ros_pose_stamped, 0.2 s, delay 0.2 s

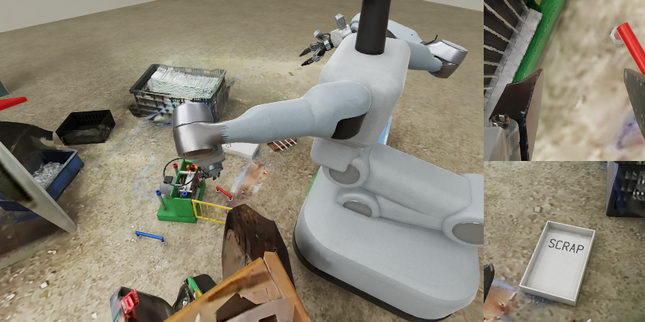R 303 -437 543, 74 33 -58, 42 -91 1, 101. L 472 170 180, 32 -27 -91, -66 -75 -1, 45. Camera -36 773 1090, 34 -62 -71, -88 -48 0
right_pose: {position: {x: 0.3029, y: -0.4372, z: 0.5427}, orientation: {x: -0.868, y: -0.191, z: -0.450, w: 0.093}}
right_gripper: {position: 0.1014}
left_pose: {position: {x: 0.4722, y: 0.1696, z: 0.1796}, orientation: {x: 0.914, y: -0.345, z: 0.203, w: 0.069}}
left_gripper: {position: 0.0447}

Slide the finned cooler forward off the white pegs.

left_pose: {position: {x: 0.4890, y: 0.1851, z: 0.1970}, orientation: {x: 0.897, y: -0.391, z: 0.192, w: 0.071}}
left_gripper: {position: 0.0449}
